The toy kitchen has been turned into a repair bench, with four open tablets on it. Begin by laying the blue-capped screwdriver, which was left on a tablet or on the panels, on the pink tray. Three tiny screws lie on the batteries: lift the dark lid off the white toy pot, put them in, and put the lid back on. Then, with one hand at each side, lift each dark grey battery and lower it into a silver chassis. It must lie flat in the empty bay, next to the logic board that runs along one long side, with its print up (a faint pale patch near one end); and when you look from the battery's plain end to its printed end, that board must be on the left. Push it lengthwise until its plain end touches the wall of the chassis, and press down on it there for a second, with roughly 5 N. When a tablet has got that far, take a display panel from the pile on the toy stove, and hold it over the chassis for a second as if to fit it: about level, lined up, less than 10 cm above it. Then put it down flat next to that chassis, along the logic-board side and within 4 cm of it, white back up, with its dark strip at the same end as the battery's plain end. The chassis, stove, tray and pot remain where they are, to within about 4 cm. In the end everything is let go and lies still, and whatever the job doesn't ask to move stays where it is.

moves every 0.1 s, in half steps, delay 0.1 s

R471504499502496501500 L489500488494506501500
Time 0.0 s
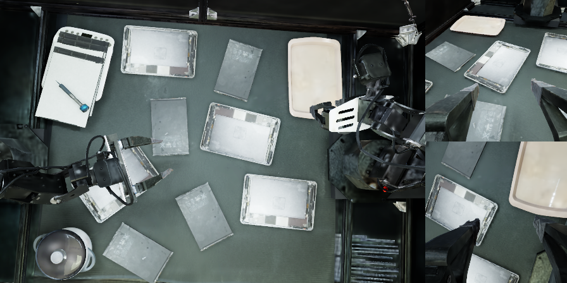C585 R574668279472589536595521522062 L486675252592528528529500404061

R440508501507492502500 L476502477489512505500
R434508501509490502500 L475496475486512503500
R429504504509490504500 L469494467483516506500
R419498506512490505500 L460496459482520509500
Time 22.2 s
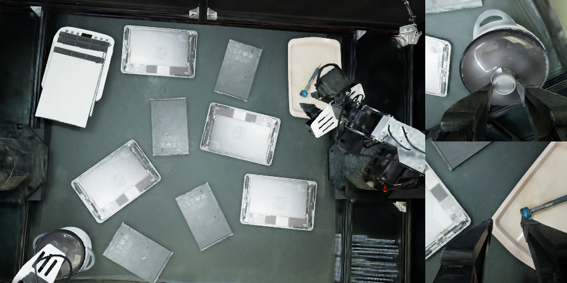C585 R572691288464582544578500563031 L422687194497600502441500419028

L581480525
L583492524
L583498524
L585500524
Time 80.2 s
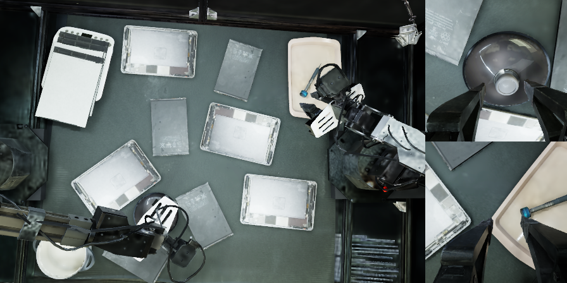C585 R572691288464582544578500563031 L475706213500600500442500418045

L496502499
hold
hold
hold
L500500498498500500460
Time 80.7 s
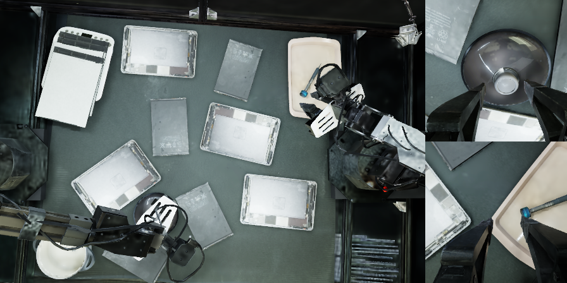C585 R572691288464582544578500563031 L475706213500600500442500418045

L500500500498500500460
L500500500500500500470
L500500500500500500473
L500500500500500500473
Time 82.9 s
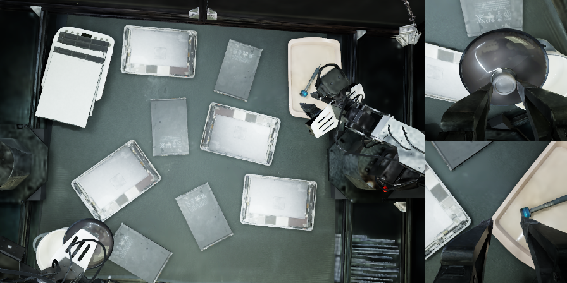C585 R572691288464582544578500563031 L433686199499600500443500418028

L431494472
L441496478
L452496483
L470496489
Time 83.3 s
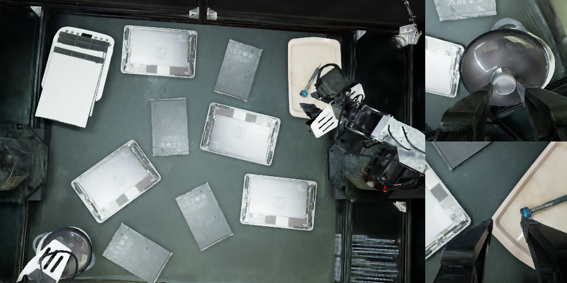C585 R572691288464582544578500563031 L423686194500600500442500418028

L480506493
L484514494
L486518495
L488516495
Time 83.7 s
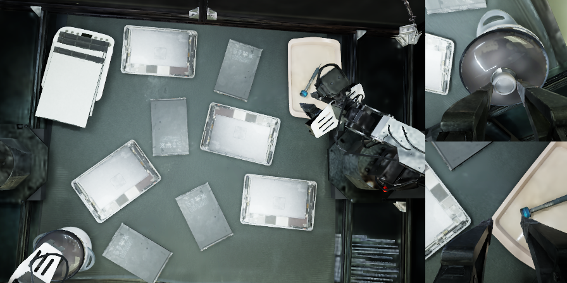C585 R572691288464582544578500563031 L419687193500600500442499418028

L493516498
L498518499
L500522500
L500518500
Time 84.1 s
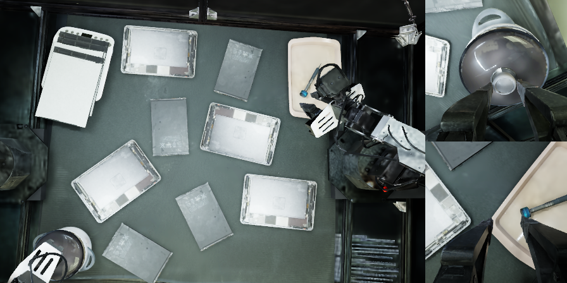C585 R572691288464582544578500563031 L419689193500600499442499418028

L500514500
L500508500
L498506500
L498506500
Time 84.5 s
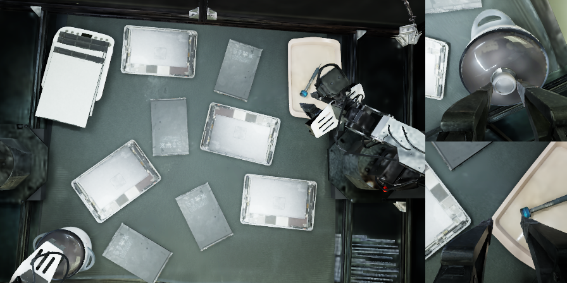C585 R572691288464582544578500563031 L419691193500600499442499418028

L500504500
hold
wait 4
L500500500500500500517
L500500498500500500517
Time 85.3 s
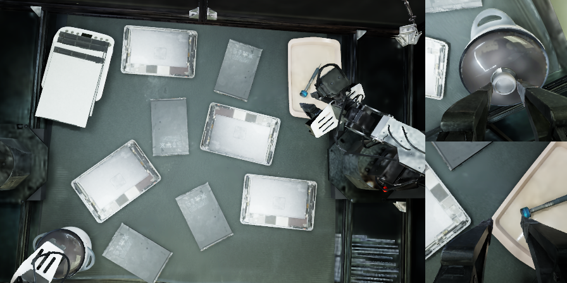C585 R572691288464582544578500563031 L419691193500600500442500418029

L500500500500500500515
hold
hold
hold
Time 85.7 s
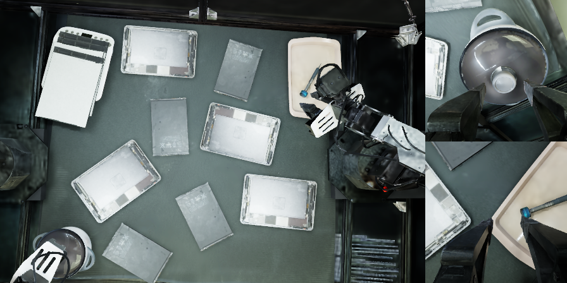C585 R572691288464582544578500563031 L419691193500600500442500418044

hold
R469502500495490497500 L502476501
R440504501490480494500 L505452503
R431500503493478496500 L507444502498498499500
R425498505493478498500 L528464522500492498500
R420500504491476496500 L550484541503484497500
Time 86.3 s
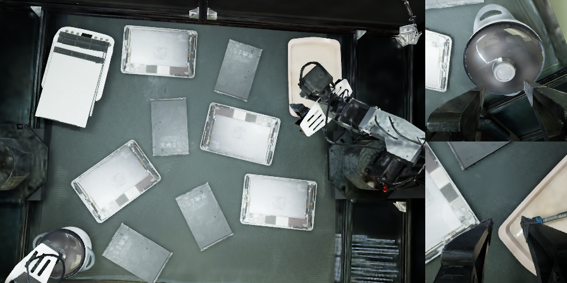C585 R563693288463586535570500572031 L419685195499600501443500418044

R415498505491476496500 L566494555503480495500
R439496503494484500500 L547496539501488496500
R440496501494484500495 L545500540501488496494
R433498503491480498495 L551506545503486497494
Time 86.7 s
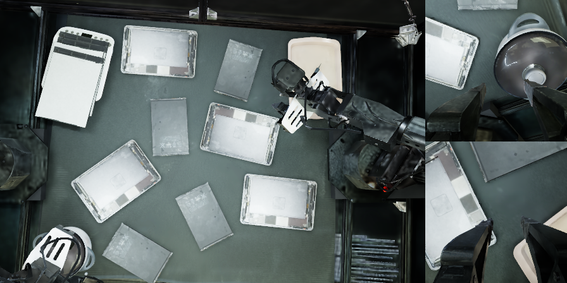C585 R552694288462589526560502580029 L428685202501600503450503413042

R420498502491476496500 L563512558505482497500
R438494501493484498500 L547510546506486499500
R440494501493484498500 L546508544503486497500
R431494503493480498500 L553510546503486497500
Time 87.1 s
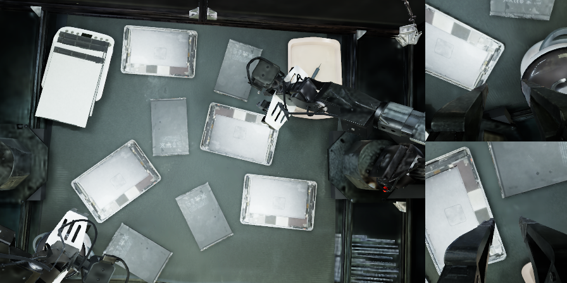C585 R542695288463591516550505586027 L436687210501600506459506409039

R420494502491476496500 L566510557505482497500
R440494499494482500500 L550508543503486497500
R440492499494482500500 L548506543503486497494
R431492503493478498500 L556508548505486497494
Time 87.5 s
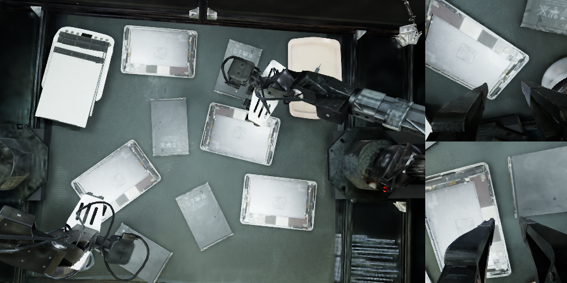C585 R531696289465593507539508592027 L444689218501600509467509406037

R420492504491476496500 L566510557505482495500
R440490501494482500500 L550506543503486495500
R440490501494482500495 L548506543503488495500
R430488502494478500495 L556506548505486497500
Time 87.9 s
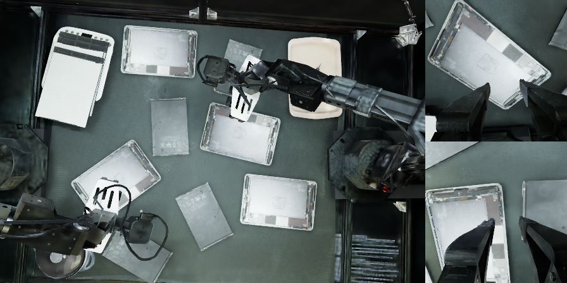C585 R520698289468595497526512596024 L454692227502599512477513404034

R419488500491476498500 L565508560505482497500
R440486499494482500500 L551506545503486495500
R440486499494482500500 L549506545503486495493
R430486500493478498500 L556506550505486497493
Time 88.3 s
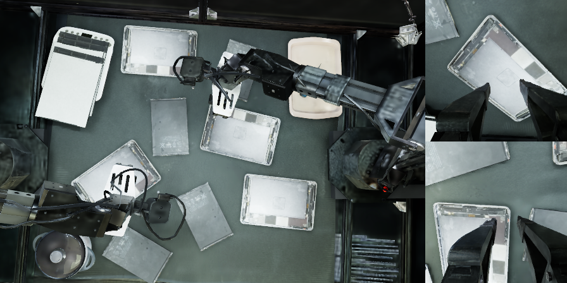C585 R511699290472595489517516597023 L461694234502599515484515402031

R419486500491474498500 L565508560505482497500
R437482498494480500500 L549504547505486495500
R436480500494482501500 L547504548505486495500
R426480503494478500500 L556506550505484495500
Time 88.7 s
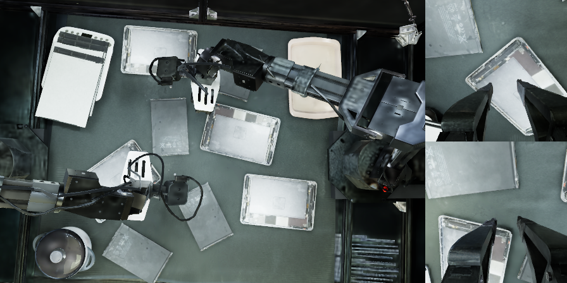C585 R500700290478596481506521598023 L470696242502598518492518402027

R418482501492474500500 L565508562505480495500
R439478497494480501500 L548502550503484495500
R446486499497486503500 L542508537503488495500
R447490501497488505500 L542516528503492497500
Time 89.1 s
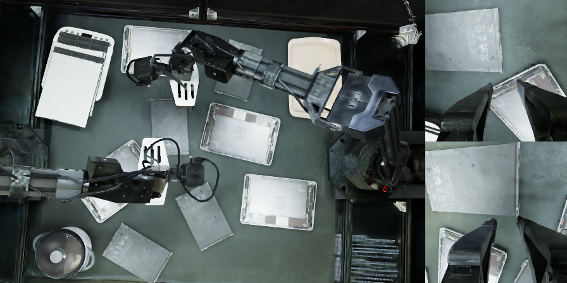C585 R490702291484595474496525597023 L478699250501598521501521402027

R449494503497490505500 L542518526503492495500
R456490499499490504500 L536514526501492496500
R467490500500494506500 L525514518501494496500
R477488498501496506500 L518514512
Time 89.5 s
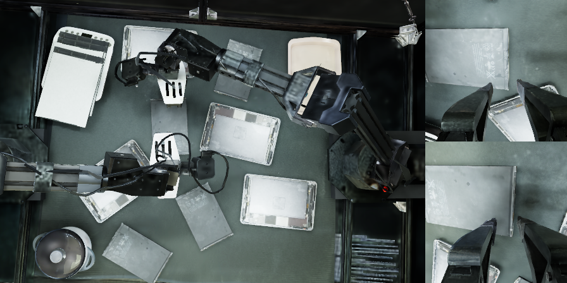C585 R485707291486595472492528596023 L483703253501598522504522402027

R481486499502496508500 L514510507
R483484498502498508500 L514506507
R481482499502498508500 L512506507
R481480499502498508500 L514504507
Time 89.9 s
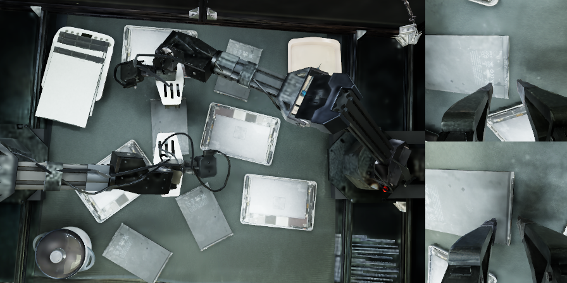C585 R484710291487595471492528596023 L484707253501598522504522402027

R483480498502498508500 L512504507
R483478498502498508500 L512502507
R485476498502498508500 L510498508
R487474497502498508500 L510492508
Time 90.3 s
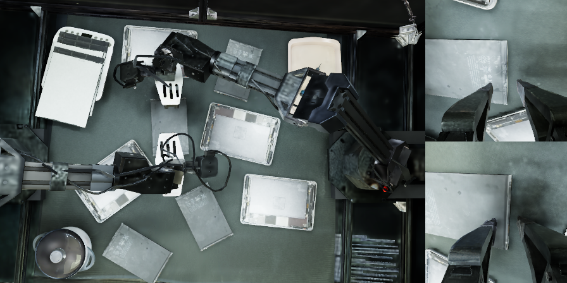C585 R483711292486595472492527596022 L484709253501598522504522402027

R487476497501496506500 L508490508
R489474497501498506500 L508490508
R489474497501498506500 L508492508
R491476496501498506500 L506490509
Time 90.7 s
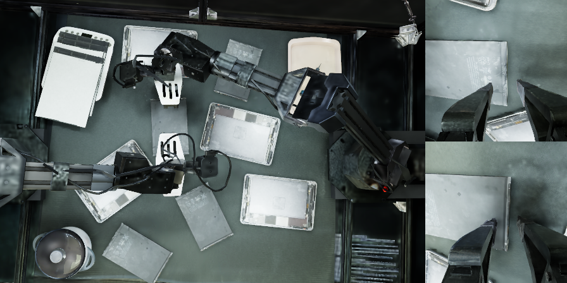C585 R483711292486595472492527596022 L485709253501598522504522403027

R491476496501498506500 L507492504
R493476498 L505492503
R494478501 L504494501
R497480503 L502494501
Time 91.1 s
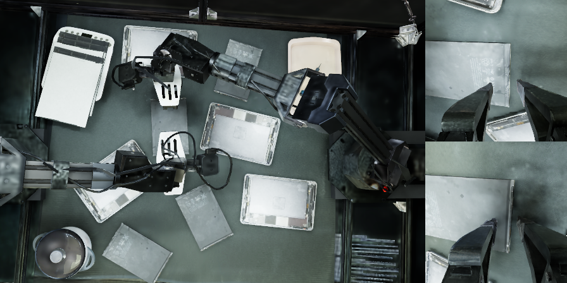C585 R482710291485595472491527596022 L485708254501598522505522403027

R496484501 L502494500
R500492500
hold
hold
